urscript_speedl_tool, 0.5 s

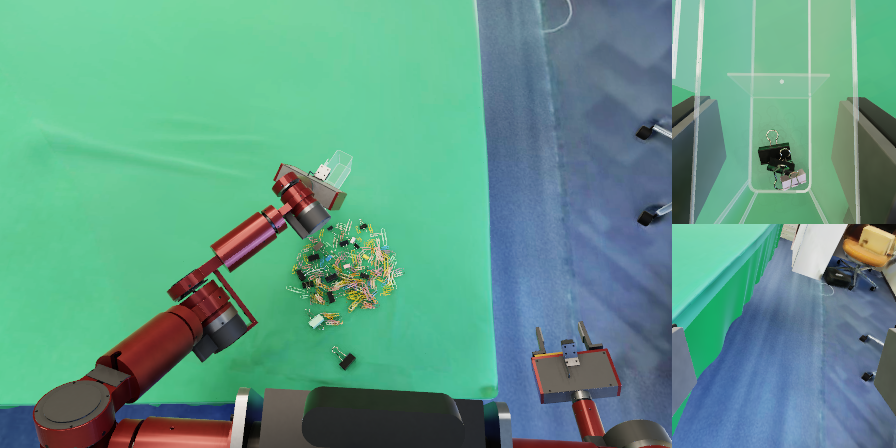R 487 1162 256, 3 37 93, 96 -27 8, 78. L -29 1187 618, 25 87 42, 86 0 -50, 44. Camera 1262, 0 92 40, 100 0 0

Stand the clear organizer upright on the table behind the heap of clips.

speedl(in_tool([0.000, 0.000, 0.000, 0.00, 0.00, 0.00]), a=5) # right
rq_move(1) # right
speedl(in_tool([-0.015, -0.001, 0.025, 0.00, 0.00, 0.00]), a=5) # left
rq_move(131) # left
